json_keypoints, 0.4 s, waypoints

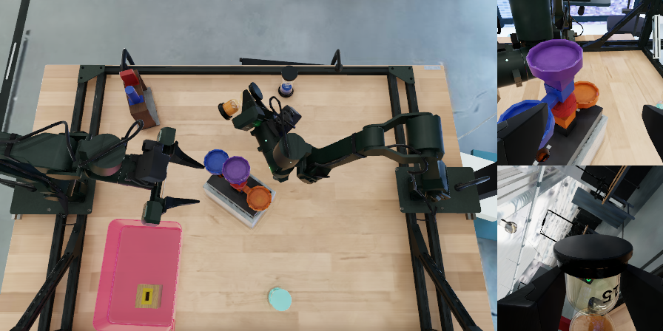R 184 -9 195, 92 38 7, 26 -45 -85, 35. L -44 100 256, -9 -91 -41, -99 10 0, 67. Camera -226 -8 932, 31 0 -95, 0 -100 -1
{"right": {"points": [73.4, -54.7, 186.4, 177.0, 3.6, 218.4, 190.9, -21.1, 171.9]}, "left": {"points": [-33.2, 208.9, 304.6, -87.4, 104.3, 255.4, -0.7, 95.5, 255.7]}}

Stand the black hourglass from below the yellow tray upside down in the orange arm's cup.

{"right": {"points": [28.2, -85.3, 214.6, 134.8, -33.4, 235.5, 136.6, -32.8, 215.6]}, "left": {"points": [-33.0, 208.9, 304.5, -87.3, 104.3, 255.3, -0.7, 95.5, 255.5]}}
